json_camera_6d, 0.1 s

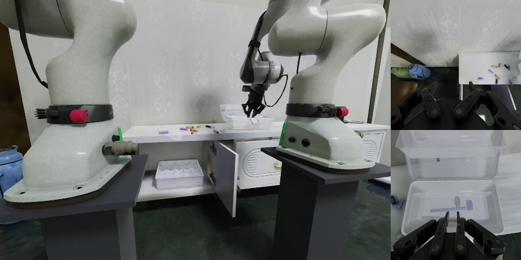R 329 -72 935, -3 84 54, 100 -2 8, 24. L -380 -349 638, -10 77 63, 98 -4 20, 88. Camera 498, 0 -98 -19
{"right": {"position": [0.329, -0.072, 0.935], "rotation": [-0.078, -0.542, 0.837, 0.996, -0.016, 0.082], "gripper": 0.024}, "left": {"position": [-0.380, -0.349, 0.638], "rotation": [-0.174, -0.633, 0.754, 0.980, -0.035, 0.196], "gripper": 0.088}}

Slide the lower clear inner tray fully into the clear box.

{"right": {"position": [0.329, -0.074, 0.936], "rotation": [-0.076, -0.542, 0.837, 0.997, -0.015, 0.081], "gripper": 0.024}, "left": {"position": [-0.380, -0.349, 0.638], "rotation": [-0.174, -0.633, 0.754, 0.980, -0.035, 0.196], "gripper": 0.084}}
